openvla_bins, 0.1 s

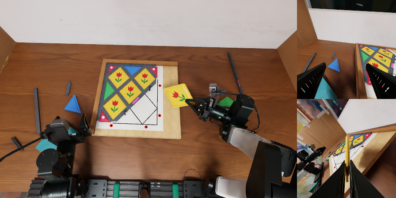R 162 8 650, -87 -39 29, 43 -35 83, 9. L -286 71 601, -11 -83 54, 99 -12 2, 91. Camera 751, 2 -43 -90

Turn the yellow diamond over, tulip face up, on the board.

128 128 128 100 115 136 0 128 128 128 128 128 128 255
